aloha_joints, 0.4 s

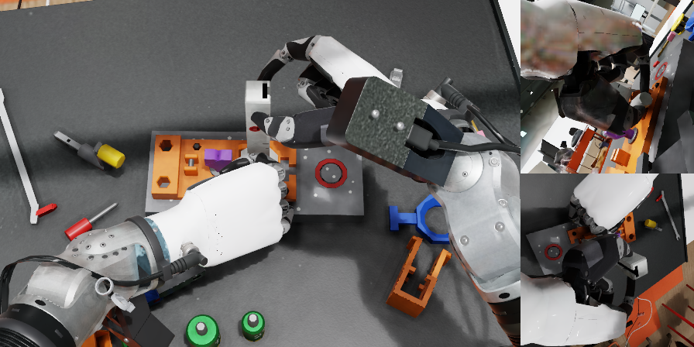R joints -38 -22 15 1 -11 35 26, 407 -4 184, 14 84 -52, 99 -15 2, 22, tips 11 86 182, 0 123 182, -11 82 116, -28 85 117, -46 87 119. L joints -54 37 -68 31 93 -12 30, 372 11 49, 63 -17 -76, 15 98 -9, 15, tips 6 -87 182, -4 -119 178, -16 -83 118, -33 -83 117, -51 -87 118. Camera 94 36 769, 39 -5 -92, -14 -99 0
[-0.936, 0.649, -1.179, 0.548, 1.618, -0.209, 0.527, 0.15, 0.006, -0.087, 0.182, -0.004, -0.119, 0.178, -0.016, -0.083, 0.118, -0.033, -0.083, 0.117, -0.051, -0.087, 0.118, -0.667, -0.382, 0.267, 0.018, -0.184, 0.618, 0.447, 0.23, 0.011, 0.086, 0.182, 0.000, 0.123, 0.182, -0.011, 0.082, 0.116, -0.028, 0.085, 0.117, -0.046, 0.087, 0.119]

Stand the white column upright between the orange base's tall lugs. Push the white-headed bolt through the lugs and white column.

[-0.948, 0.648, -1.189, 0.558, 1.609, -0.207, 0.529, 0.31, 0.006, -0.084, 0.183, -0.004, -0.123, 0.179, -0.016, -0.083, 0.118, -0.033, -0.083, 0.117, -0.051, -0.087, 0.118, -0.668, -0.382, 0.265, 0.015, -0.187, 0.622, 0.451, 0.38, 0.011, 0.084, 0.183, 0.000, 0.126, 0.183, -0.011, 0.082, 0.116, -0.028, 0.085, 0.117, -0.046, 0.087, 0.119]
